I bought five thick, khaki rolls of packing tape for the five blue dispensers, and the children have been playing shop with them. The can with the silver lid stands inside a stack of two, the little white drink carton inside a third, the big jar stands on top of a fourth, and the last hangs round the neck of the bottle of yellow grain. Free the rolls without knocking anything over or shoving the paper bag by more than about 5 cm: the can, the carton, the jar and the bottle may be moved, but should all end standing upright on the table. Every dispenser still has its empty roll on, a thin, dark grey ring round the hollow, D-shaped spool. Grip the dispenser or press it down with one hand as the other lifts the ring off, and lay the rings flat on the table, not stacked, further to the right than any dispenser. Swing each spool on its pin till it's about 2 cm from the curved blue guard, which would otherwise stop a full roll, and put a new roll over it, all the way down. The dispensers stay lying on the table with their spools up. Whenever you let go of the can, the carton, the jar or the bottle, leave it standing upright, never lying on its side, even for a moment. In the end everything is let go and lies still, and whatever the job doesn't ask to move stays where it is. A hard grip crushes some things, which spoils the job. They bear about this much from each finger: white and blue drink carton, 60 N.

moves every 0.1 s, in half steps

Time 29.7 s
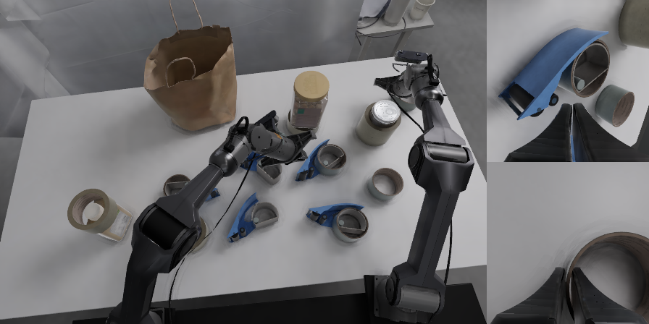C565 R607708401517587547595499468006 L527693340564575517573434518000

R506506501
R506506501
R504506500
R502506498
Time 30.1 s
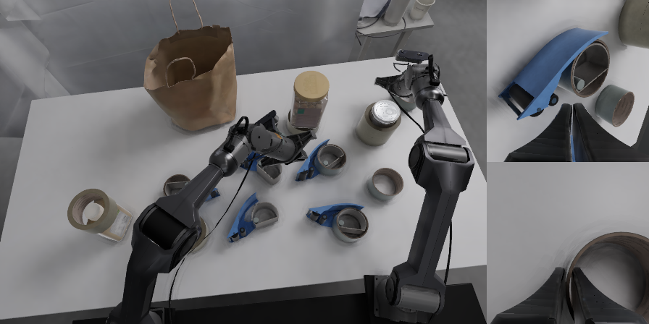C565 R608708402517586548594500467006 L527693340564575517573434518000

R500506498
R500506498
R500506498
R500506498
R500506498
R500504498
R500504498
R500504498
R500504498
R500504498
R500504498500500500514 L508516503
R500504498500500500514 L517532506
R499484494500500500511 L521544509
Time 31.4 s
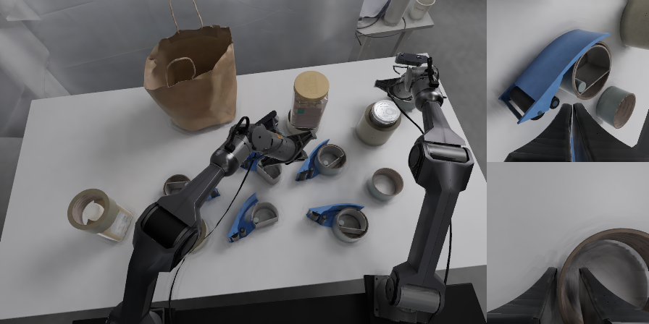C565 R609711401517587546594499467018 L527695341564575517573434519000

R493446493 L523552509
R488406484 L522548505
R483378474 L522540505
R462368463502500500500 L516534502
